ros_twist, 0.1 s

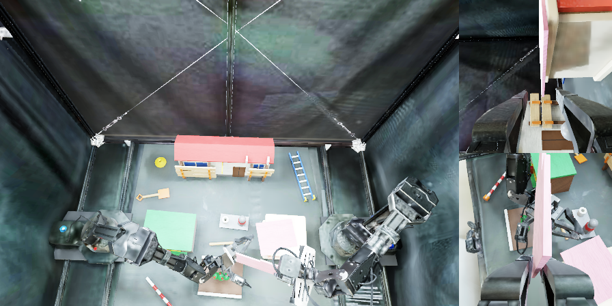R -143 -151 304, 16 61 -77, 96 -27 -2, 3. L -12 -92 116, 55 -83 1, 1 -1 -100, 32. Camera -216 4 1238, 43 -1 -90, 2 -100 2

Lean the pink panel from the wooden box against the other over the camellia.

right_twist: {linear: {x: 0.000, y: 0.000, z: 0.000}, angular: {x: 0.00, y: 0.00, z: 0.00}}
right_gripper: {position: 0.000}
left_twist: {linear: {x: 0.038, y: -0.066, z: -0.003}, angular: {x: 0.00, y: 0.00, z: 0.00}}
left_gripper: {position: 0.032}
